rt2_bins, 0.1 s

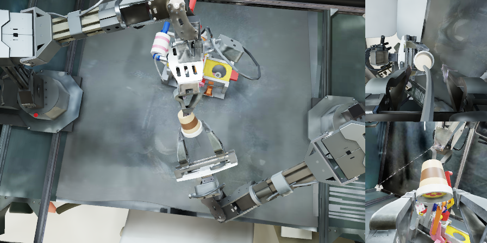R -85 6 259, 84 43 33, 35 -90 25, 50. L -41 28 316, -59 -15 -79, 77 18 -61, 51. Camera -196 22 919, 19 1 -98, 9 -100 1

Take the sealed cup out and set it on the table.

0 128 128 128 128 128 128 215 126 128 126 127 127 128 33
